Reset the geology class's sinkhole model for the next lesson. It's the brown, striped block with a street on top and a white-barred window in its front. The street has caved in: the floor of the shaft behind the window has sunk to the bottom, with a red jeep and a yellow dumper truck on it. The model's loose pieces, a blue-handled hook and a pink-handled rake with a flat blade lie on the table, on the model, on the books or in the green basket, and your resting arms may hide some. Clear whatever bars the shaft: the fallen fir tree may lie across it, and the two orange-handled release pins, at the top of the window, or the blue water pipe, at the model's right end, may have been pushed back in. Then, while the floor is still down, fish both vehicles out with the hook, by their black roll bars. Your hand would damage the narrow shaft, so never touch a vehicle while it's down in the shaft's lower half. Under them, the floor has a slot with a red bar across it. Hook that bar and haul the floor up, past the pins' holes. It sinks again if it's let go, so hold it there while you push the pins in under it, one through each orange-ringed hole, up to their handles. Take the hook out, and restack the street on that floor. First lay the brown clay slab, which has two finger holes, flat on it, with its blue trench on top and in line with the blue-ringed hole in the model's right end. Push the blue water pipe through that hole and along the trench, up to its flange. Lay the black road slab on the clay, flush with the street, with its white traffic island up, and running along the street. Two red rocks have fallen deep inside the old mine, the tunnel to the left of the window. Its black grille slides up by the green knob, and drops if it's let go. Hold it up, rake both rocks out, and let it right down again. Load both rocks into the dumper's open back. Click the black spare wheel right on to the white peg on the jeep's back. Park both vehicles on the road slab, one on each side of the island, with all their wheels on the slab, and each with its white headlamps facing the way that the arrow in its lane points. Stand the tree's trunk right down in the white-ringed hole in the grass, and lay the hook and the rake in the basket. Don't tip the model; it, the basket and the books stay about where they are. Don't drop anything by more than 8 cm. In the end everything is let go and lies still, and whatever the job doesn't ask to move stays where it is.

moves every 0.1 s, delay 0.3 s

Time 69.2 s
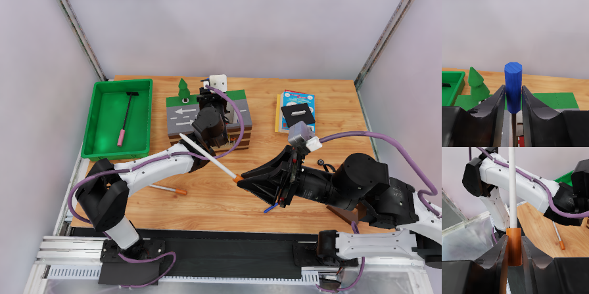C560 R507625309404500527526529592016 L488658399488489599599505512016

L500513500503499496490
L499510500503499496490
L499510500502499496490
L500507500502499497490
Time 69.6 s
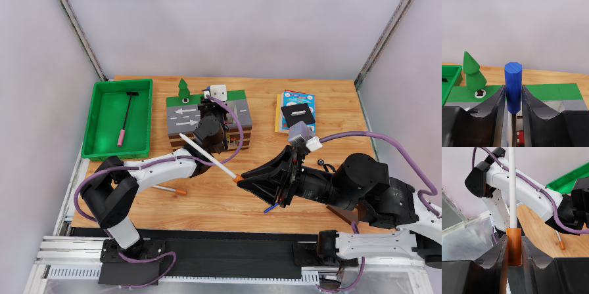C560 R507625309404500527526529592016 L488665399488489599599504513016

L500504501
L500502501
hold
L499502500
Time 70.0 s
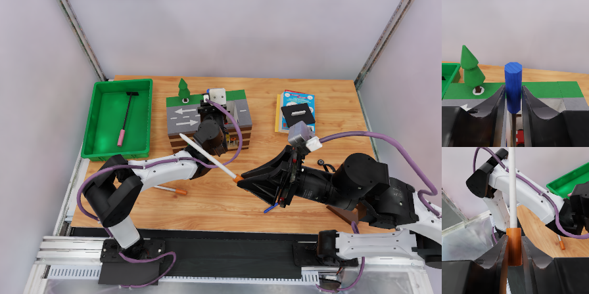C560 R507625309404500527526529592016 L488667399488488599599503513016

L499503500
L499503500
L499503500
hold
